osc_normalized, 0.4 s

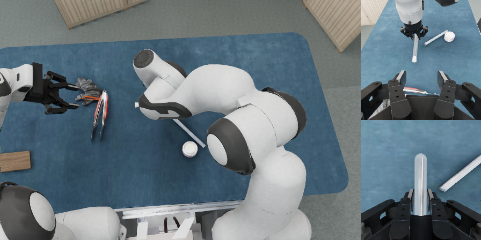R 495 2 66, 1 -21 -98, -99 -10 1, 21. L 412 304 284, 13 -70 -71, -99 -14 -4, 52. Camera 15 -27 1162, 34 -1 -94, -1 -100 1

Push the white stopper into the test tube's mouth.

[0.002, 0.002, -0.077, 0.000, 0.000, 0.000, 1.00, -0.032, 0.113, 0.007, -0.002, 0.001, 0.005, -0.23]
